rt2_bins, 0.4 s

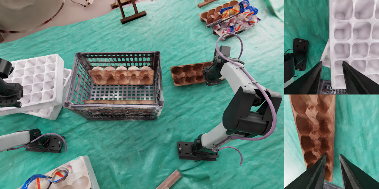R 374 -474 96, 26 -13 -96, -95 -21 -23, 32. L 174 476 183, -6 26 -96, 97 23 0, 47. Camera -20 -138 788, 38 4 -92, 5 -100 -2

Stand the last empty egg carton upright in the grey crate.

0 128 128 128 128 128 128 166 128 128 128 128 128 128 125
